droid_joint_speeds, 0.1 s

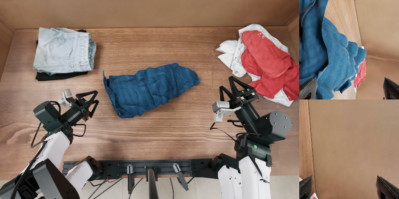R joints -23 40 17 18 -45 -88, 286 -247 264, 93 36 -6, 9 -7 99, 66. L joints 30 74 19 12 65 -48, 288 248 139, 74 -61 -29, 21 -20 96, 72. Camera 62 27 790, 31 -1 -95, -2 -100 0

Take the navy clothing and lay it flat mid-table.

[0.00, 0.00, 0.00, 0.00, 0.00, 0.00, 0.30, -0.01, -0.02, 0.05, -0.13, -0.02, 0.04, 0.24]
